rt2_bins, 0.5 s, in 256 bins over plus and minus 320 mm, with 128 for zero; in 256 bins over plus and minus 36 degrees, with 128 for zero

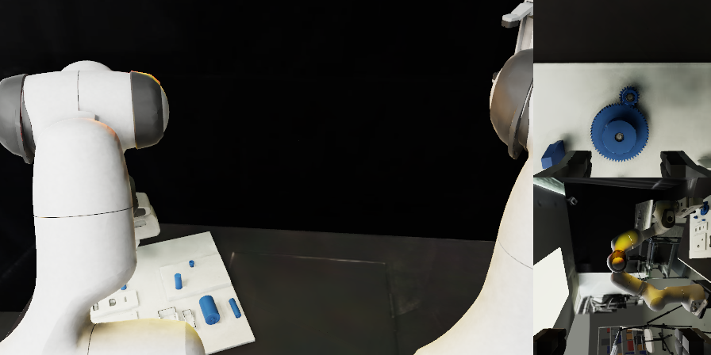R 401 -310 615, -40 91 -10, 4 -10 -99, 78. L 531 415 68, 1 -2 -100, 37 -93 2, 48. Camera -387 31 880, 84 3 -54, 4 -100 0

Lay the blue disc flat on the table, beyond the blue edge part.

0 128 128 128 128 128 128 0 128 128 128 128 128 128 95
